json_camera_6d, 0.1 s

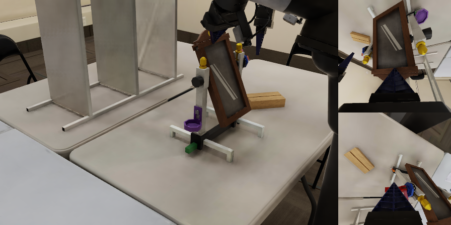R 299 -202 1254, -6 98 19, -33 16 -93, 0. L 132 -211 1103, -15 56 81, -89 28 -36, 0. Camera 640, 0 -89 -45
{"right": {"position": [0.299, -0.202, 1.254], "rotation": [0.942, 0.120, -0.314, -0.330, 0.160, -0.930], "gripper": 0.000}, "left": {"position": [0.132, -0.211, 1.103], "rotation": [0.432, 0.778, -0.457, -0.890, 0.285, -0.357], "gripper": 0.000}}

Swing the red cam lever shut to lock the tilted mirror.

{"right": {"position": [0.298, -0.203, 1.258], "rotation": [0.941, 0.121, -0.316, -0.333, 0.158, -0.930], "gripper": 0.000}, "left": {"position": [0.132, -0.211, 1.103], "rotation": [0.432, 0.778, -0.457, -0.890, 0.284, -0.357], "gripper": 0.000}}
